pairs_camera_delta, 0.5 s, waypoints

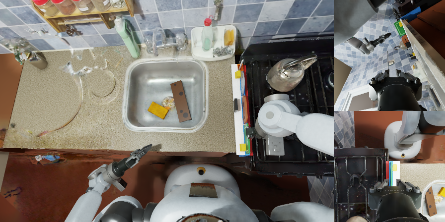R 335 102 795, 15 29 95, -99 1 16, 24. L -72 153 858, 78 -58 -24, 11 -25 96, 22. Camera 1363, -16 -27 -95

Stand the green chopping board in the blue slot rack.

done
